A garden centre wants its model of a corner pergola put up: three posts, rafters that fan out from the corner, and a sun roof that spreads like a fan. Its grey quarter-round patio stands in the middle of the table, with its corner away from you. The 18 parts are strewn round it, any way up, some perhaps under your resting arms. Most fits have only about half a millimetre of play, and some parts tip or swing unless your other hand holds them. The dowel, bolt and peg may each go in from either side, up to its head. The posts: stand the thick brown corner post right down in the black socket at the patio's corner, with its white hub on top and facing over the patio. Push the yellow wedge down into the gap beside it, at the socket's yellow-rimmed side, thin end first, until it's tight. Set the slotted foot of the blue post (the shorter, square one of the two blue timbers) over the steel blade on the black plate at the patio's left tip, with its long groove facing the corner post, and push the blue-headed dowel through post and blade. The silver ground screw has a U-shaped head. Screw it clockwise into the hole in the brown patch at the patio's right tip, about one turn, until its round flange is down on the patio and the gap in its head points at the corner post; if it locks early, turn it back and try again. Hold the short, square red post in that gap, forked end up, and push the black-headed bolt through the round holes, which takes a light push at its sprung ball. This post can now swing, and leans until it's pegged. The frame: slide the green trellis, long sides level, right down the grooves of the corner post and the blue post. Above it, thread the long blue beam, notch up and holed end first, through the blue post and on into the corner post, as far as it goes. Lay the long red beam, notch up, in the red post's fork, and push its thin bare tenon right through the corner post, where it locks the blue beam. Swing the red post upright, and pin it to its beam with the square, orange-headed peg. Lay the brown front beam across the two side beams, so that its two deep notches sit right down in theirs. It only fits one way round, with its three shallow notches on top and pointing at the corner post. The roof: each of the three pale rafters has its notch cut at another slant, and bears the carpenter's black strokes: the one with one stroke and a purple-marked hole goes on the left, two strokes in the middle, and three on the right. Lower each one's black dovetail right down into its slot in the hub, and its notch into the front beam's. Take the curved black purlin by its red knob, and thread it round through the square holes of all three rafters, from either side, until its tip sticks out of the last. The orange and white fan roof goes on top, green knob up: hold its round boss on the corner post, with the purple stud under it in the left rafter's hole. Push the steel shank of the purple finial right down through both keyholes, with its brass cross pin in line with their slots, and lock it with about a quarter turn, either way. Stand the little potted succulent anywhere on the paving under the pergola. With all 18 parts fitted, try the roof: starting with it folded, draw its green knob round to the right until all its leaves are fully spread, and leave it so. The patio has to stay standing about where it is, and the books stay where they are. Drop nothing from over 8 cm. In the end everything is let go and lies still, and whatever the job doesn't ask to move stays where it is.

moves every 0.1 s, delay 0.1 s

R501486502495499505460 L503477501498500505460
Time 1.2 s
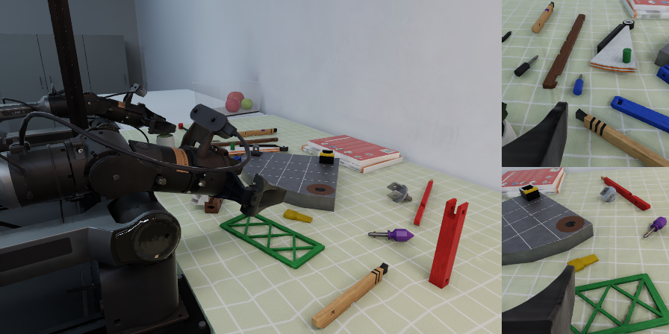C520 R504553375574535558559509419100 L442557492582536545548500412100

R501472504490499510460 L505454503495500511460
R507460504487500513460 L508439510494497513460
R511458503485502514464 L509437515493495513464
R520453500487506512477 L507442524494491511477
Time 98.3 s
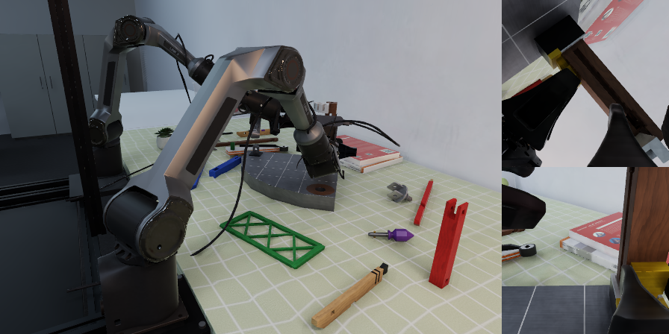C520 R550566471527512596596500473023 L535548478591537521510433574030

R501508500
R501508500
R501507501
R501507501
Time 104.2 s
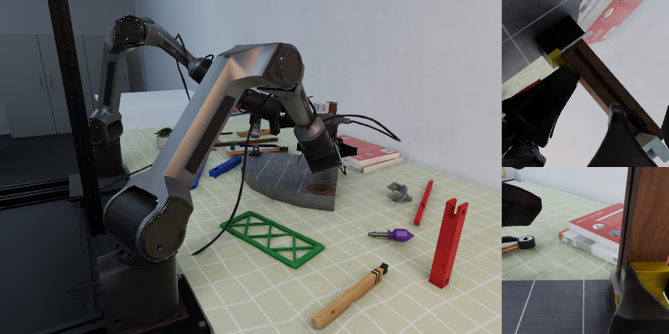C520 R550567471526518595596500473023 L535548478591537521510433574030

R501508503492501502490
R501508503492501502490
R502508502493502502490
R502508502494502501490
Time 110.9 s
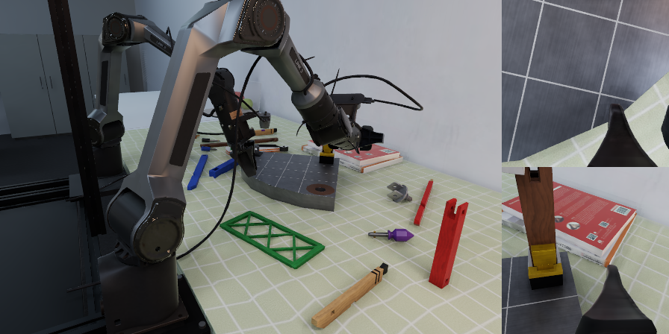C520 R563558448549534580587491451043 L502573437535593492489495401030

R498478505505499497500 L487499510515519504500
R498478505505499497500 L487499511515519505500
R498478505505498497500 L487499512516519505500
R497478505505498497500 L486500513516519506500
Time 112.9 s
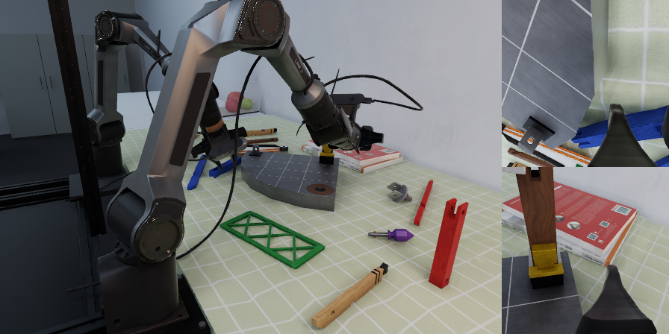C520 R562558448548534580587491452043 L482578459523588542408533480030

R498478505505499497500 L491498516516518509500
R498478505505499497500 L491497515516518509500
R498478505505498497500 L492497515515518509500
R498478505505499497500 L492496515515518509500
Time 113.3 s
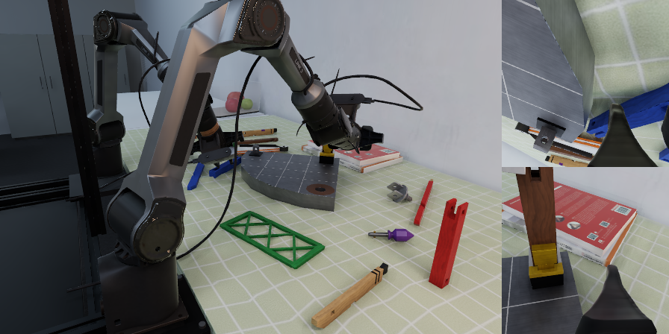C520 R562558448548534580587491452043 L480578464525583551404526505030

R498478505505499497500 L493496514515517509500
R498478505505498496500 L494496511512512507500
R498478505505499497500 L494496511512512507500
R498478505505499497500 L494496512513513507500
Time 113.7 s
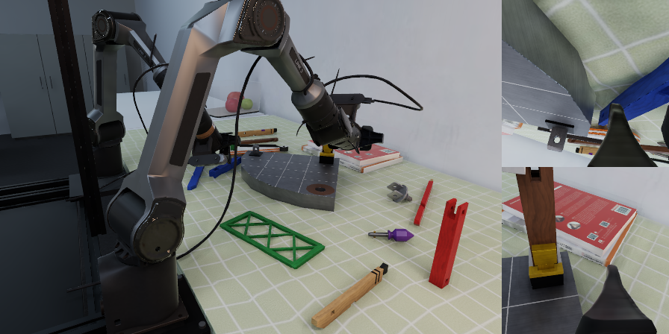C520 R562558448548534580587491452043 L478578467528578556405517525030

R498478505505498497500 L495496510511510506500
R498478505505499497500 L495496510512511507500
R498478505505499497500 L495495511513513508500
R498478505505498496500 L495496509511510507500
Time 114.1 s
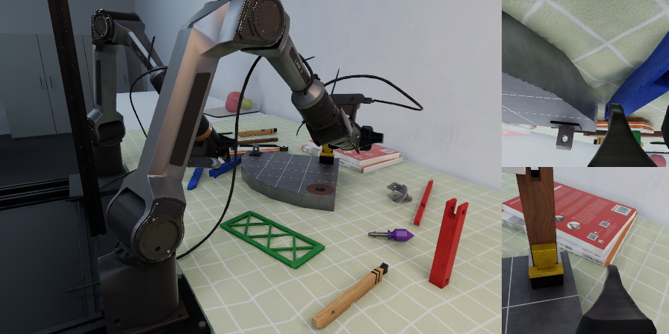C520 R562558448548534580587491452043 L478577470531574560408507539030

R498478505505499497500 L496496507507506504500
R498478505505499497500 L497496505504502502500
R498478505505498497500 L497497505503500501500
R498478505505498497500 L497497505503500501500
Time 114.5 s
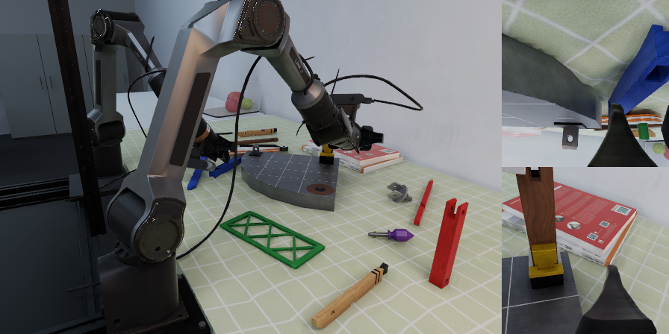C520 R562558448548534580587491452043 L477577471533572561411502546030

R498478505505499497500 L497497505
R498478504505499497500 L497497505
R498478505505498496500 L497497504
R498478505505499497500 L497497504
R498478505505499497500 L497497504
R498478505505499497500 L498497503
R498478505505498497500 L498497503
R498478505505499497500 L498498503
R498478505505499497500 L498498503
R498478505505498496500 L498498503
R498478505505498497500 L498498503
R498478505505499497500 L498498503
R498478505505499497500 L498498502
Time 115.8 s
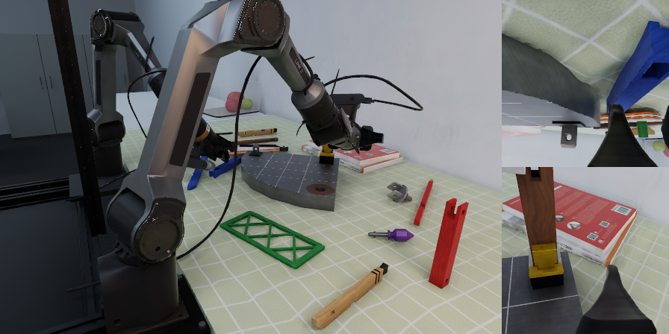C520 R562558448548534580587491452043 L477576472533571562411501546030

R498478505505498496500 L499498502
R498478505505499497500 L499499501
R500500500500500500500 L500500500
hold
R500497501
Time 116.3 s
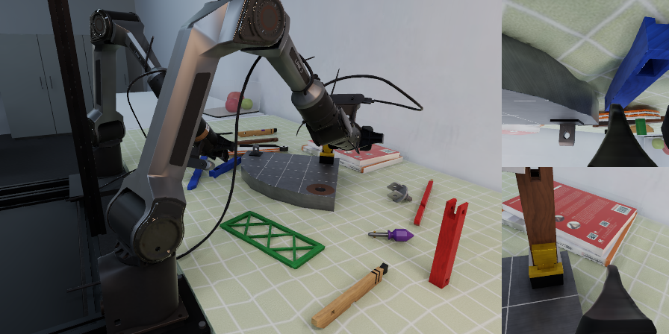C520 R562559448548535580587491452043 L477576472532571563411500546030

R499493502
R500490502
R499489502503499498500
R499483504504499497500
R498477505505498496500
R498473506507498496500
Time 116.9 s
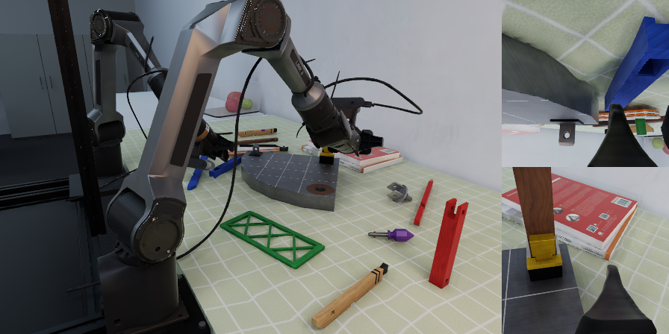C520 R562561448548537579587491451043 L477576472532571563411500546030

R498470507507498496500
R497468507508498495500
R497466507508498495500 L500500500
R497465508508498495500
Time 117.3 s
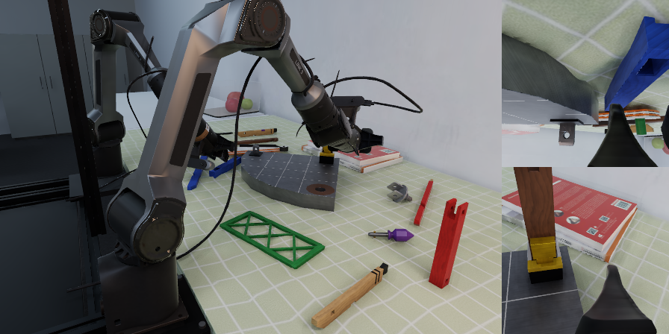C520 R562559448548536580587491452043 L476576472532571563411500546030

R497466508508498495500
R497467508508498495500
R497469508508498495500
R497471508508498496500
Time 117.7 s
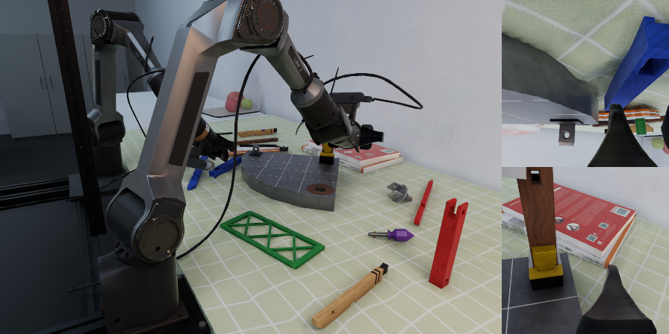C520 R562557448549534580587490451043 L476576472532571563411500546030

R497472508507497496500
R497473507507498496500
R497473507506498496500
R497473507506498496500
R497474507506498496500
R497474507506498496500
R497474507506498496500
R497474507506498496500
R497474507506498496500
R497474507506498496500
R497474507506498496500
R497474507506498496500
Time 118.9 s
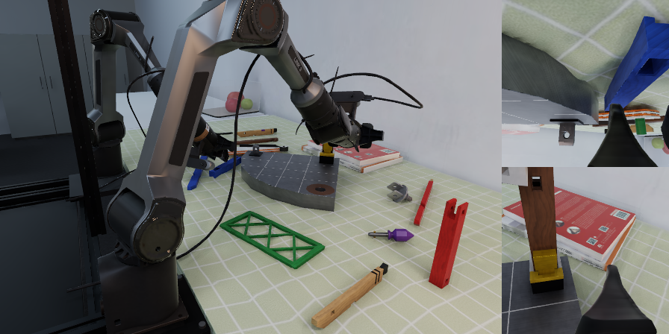C520 R562556449549533581587491451043 L476576472532571563411500546030

R498477506506498497500
R499484504504498498500
R500492502
R500497501
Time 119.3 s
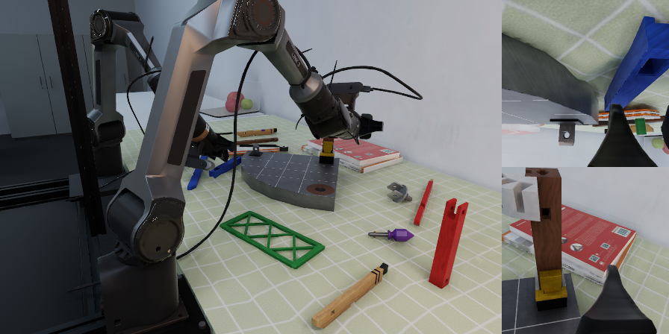C520 R562551450548527583587490452043 L476576472532571563411500546030

R500498500
R501498500
R501497500
R501498500
R501498500
R501497500
R501497500
R501498500
R501498500
R501498500
R501498500
R501498500
R501498500
R501498500
